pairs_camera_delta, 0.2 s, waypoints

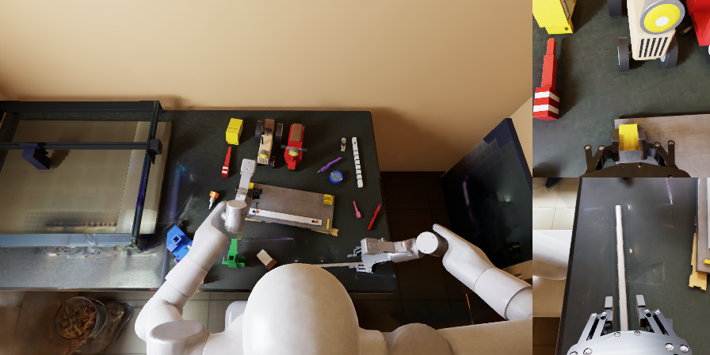R 283 271 1131, -70 33 63, -6 -91 41, 27. L -59 38 1268, 12 -31 94, 98 16 -7, 21. Camera 1191, 0 -42 -91

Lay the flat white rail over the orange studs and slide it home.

R: position x=+0 y=+0 z=+0 rotation rx=+0.0 ry=+0.1 rz=+0.0 grip=-1 | L: position x=+2 y=+1 z=+0 rotation rx=+0.3 ry=+0.0 rz=+0.4 grip=+13
